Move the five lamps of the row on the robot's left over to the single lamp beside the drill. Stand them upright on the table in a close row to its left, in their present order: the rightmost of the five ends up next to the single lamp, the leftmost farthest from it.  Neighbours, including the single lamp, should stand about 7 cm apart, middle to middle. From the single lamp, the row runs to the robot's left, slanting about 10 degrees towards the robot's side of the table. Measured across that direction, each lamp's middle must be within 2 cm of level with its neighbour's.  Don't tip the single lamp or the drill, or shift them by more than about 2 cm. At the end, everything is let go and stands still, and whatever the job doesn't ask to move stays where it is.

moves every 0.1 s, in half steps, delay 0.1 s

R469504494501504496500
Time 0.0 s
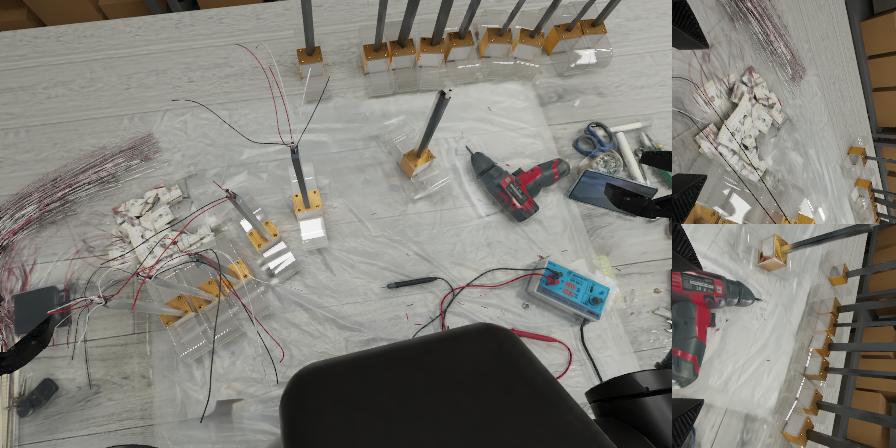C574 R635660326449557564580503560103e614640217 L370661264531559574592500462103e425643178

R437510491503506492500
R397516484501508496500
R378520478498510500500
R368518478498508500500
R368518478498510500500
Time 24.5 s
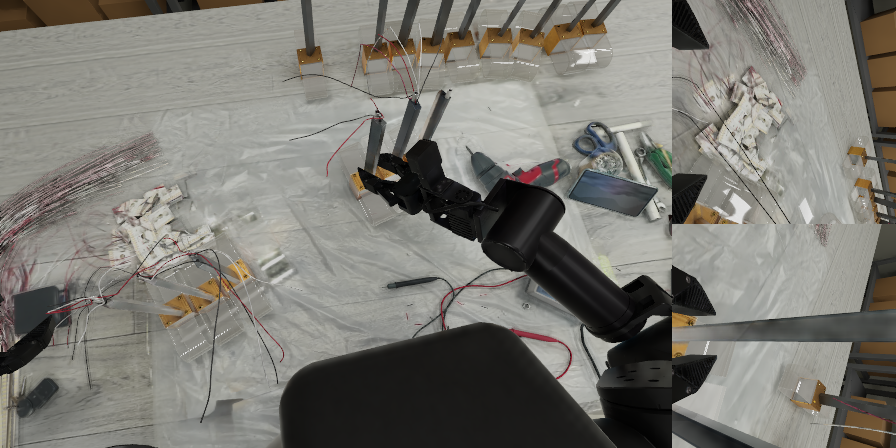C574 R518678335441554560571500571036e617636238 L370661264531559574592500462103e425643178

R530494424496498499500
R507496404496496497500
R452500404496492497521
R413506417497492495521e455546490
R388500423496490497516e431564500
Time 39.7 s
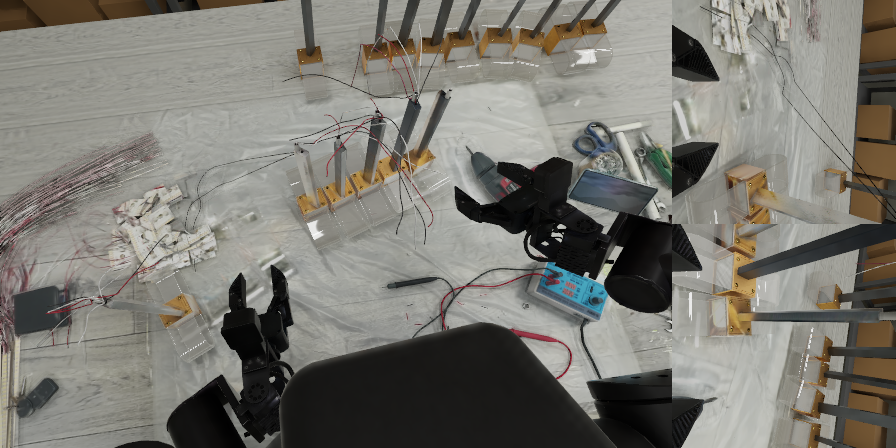C574 R570673329459555573587500549104e643580239 L459676272480553583597499524057e411621165

L443516374493508503500
L439516377491508503500
L421512396493508503500e430388548
L408512410494510501500e434406575
L400512437494510501500
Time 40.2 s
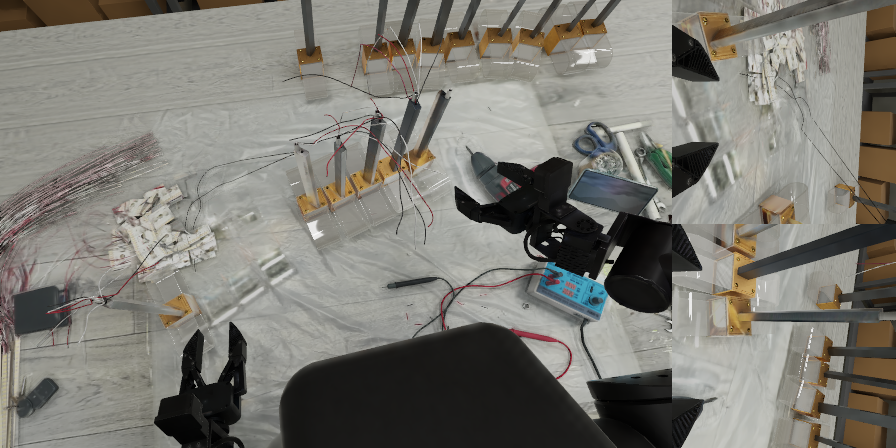C574 R570673329459555573587500549104e643580239 L438676248483552583598499521057e393593169

L406516459494510501500
L443512476494508499500
L450510475493504503500
L442502485
L461500493
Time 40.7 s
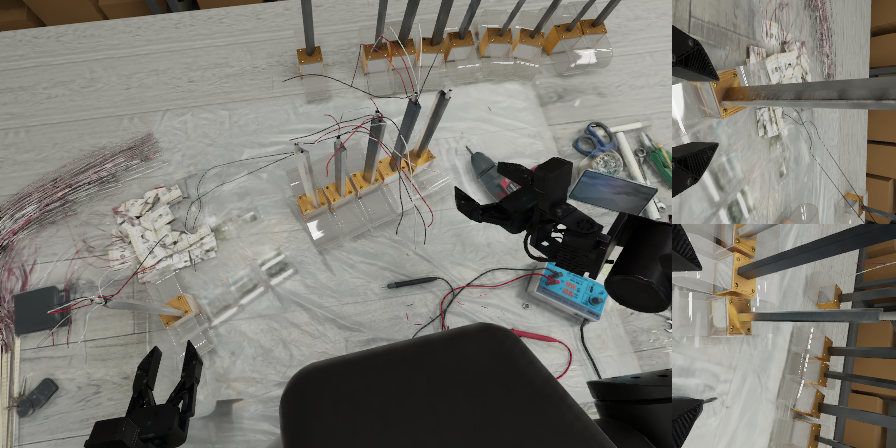C574 R570673329459555573587500549104e643580239 L422678243487555583599500516057e387581178

L485498495
hold
hold
hold
L495500530502502498490
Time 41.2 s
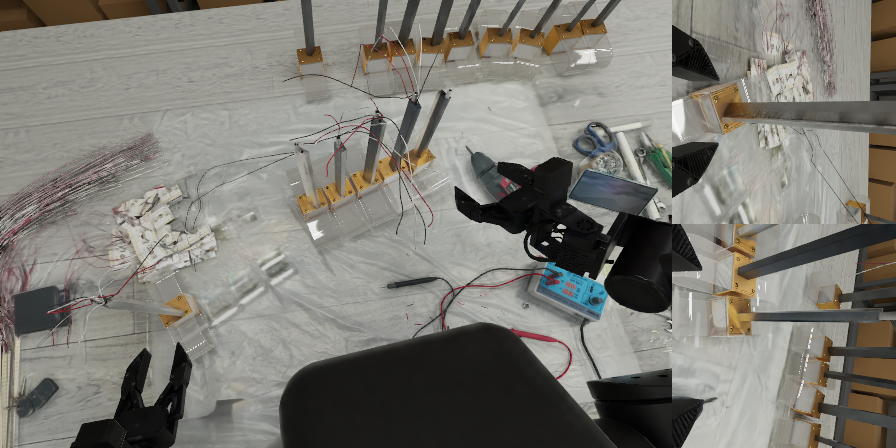C574 R570673329459555573587500549104e643580239 L420678242486555582599501517057e388578177

L490502557502502498490
L488502577502500498492
L491502586
L495498574
L498494557
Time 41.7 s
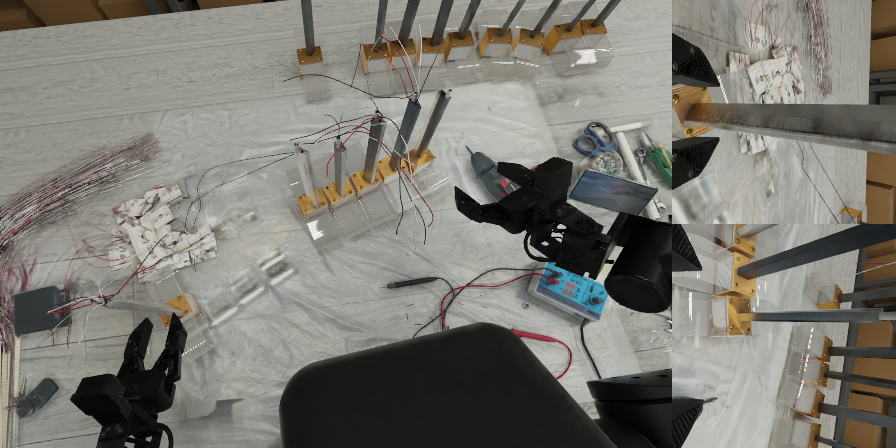C574 R570673329459555573587500549104e643580239 L416679259486555583599500517047e387579179

L499498528502502500460
L502498513502502500460
L502500502500500500464
L500500502500500500473
L500500502500500500473
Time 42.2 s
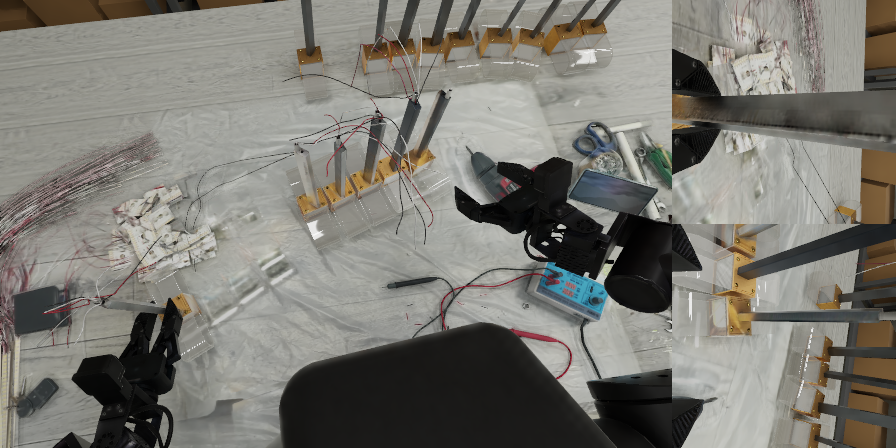C574 R570673329459555573587500549104e643580239 L416679262487554583599499516028e387579179

L500500502500500500473
L502490500
L502478500
L500470500e517472464
L496468501
L495476503
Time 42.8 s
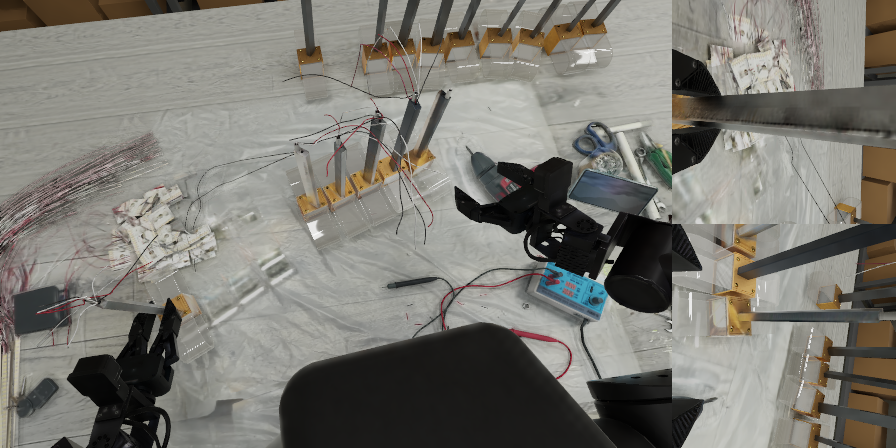C574 R570673329459555573587500549104e643580239 L416675262487555582599500516028e388576176

L497486504
L500496502
L502496502
L502496502
L502496502
L502496502
L502496502
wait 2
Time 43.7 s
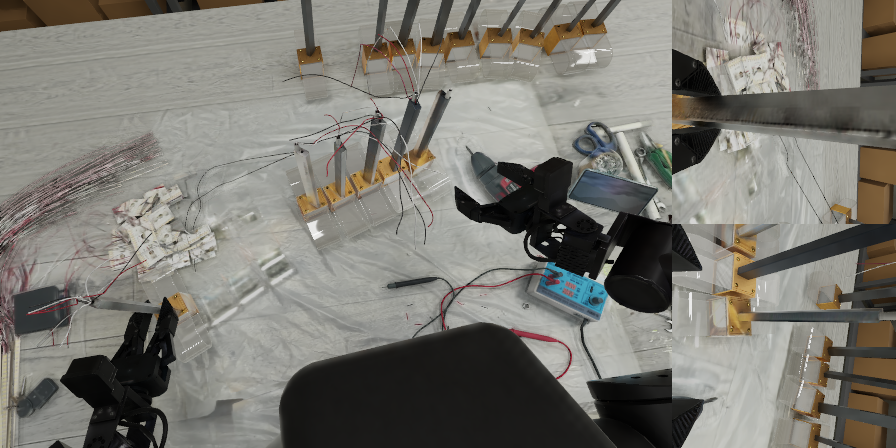C574 R570673329459555573587500549104e643580239 L416673262487554583599499516028e389576175

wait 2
L519498520500502502490
L540496540
L569490569502506498490
L583490582502508498490
L592488590502510498490
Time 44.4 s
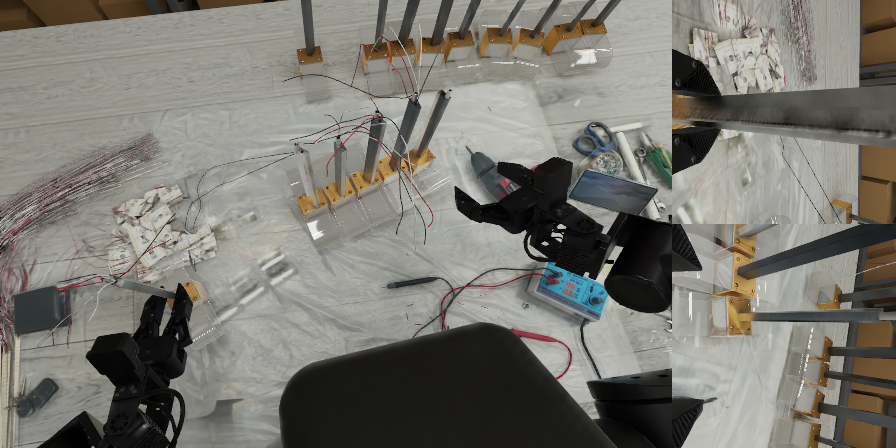C574 R570673329459555573587500549104e643580239 L426673273487555583599502515028e386582185

L593490592503510496490
L595492594503510496490
L597494593502510498490
L597496591504512501490
L597500591502512500490
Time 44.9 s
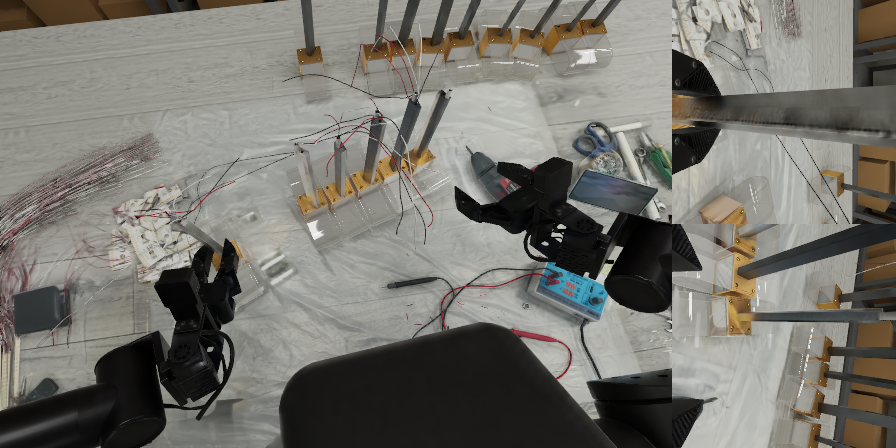C574 R570673329459555573587500549104e643580239 L447673295492555583600501510028e385597214

L596502588502510500490e542534638
L596500590504510499490e552530627
L584506574502508498490
L571510555
L551518532
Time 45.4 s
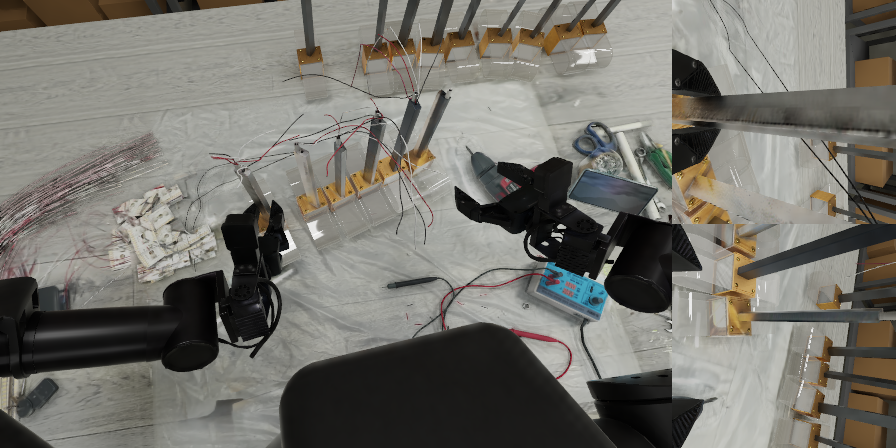C574 R570673329459555573587500549104e643580239 L467675314496555584600500505028e394605240

L536522515
L513522504
L506518501
L502510500500502500524
L504504501500502500524e497508491
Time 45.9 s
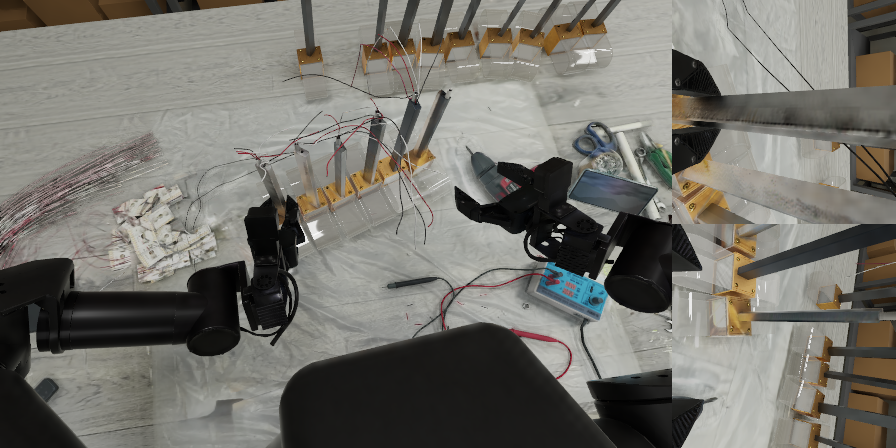C574 R570673329459555573587500549104e643580239 L472678316497554584600500504030e399609246

L500504500500500502521
L496508497500500502509
L497508495
L496508497
L498506498
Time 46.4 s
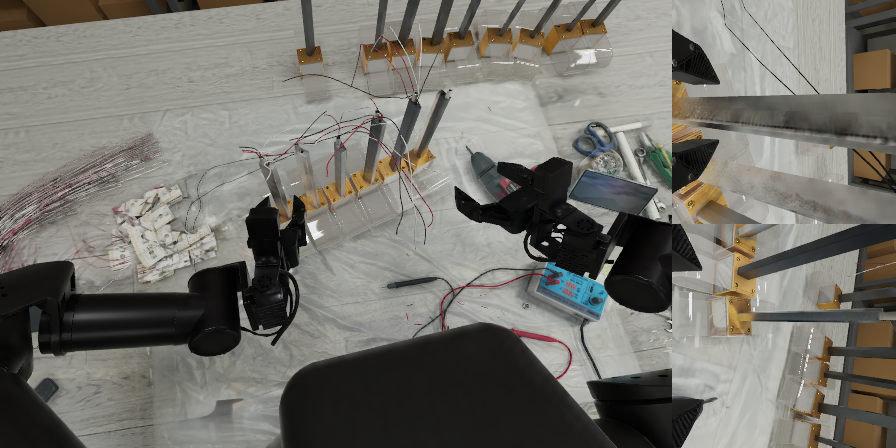C574 R570673329459555573587500549104e643580239 L472678316497553584600500504051e399610245

L498504498
hold
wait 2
L500498476
L503494452
L504490423498500500540
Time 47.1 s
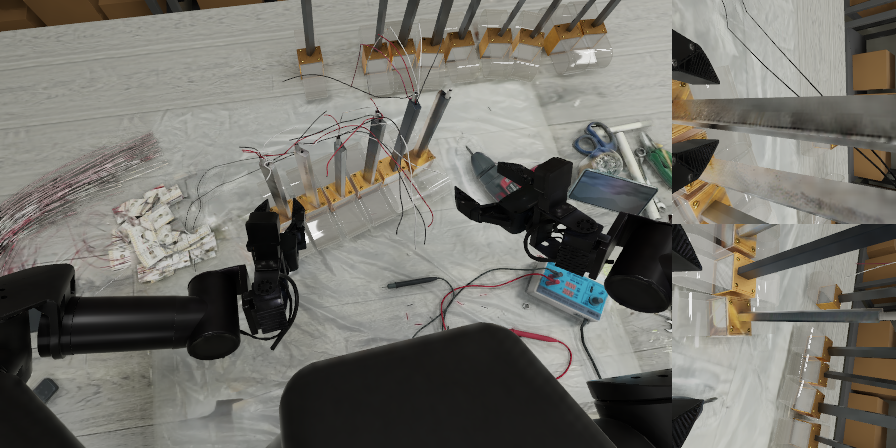C574 R570673329459555573587500549104e643580239 L472678311496553585600501504051e398610243

L504484407498500498540
L505484403496500497540
L504484409496500499524e483518446
L504486432498500500512e485518449
L499494449
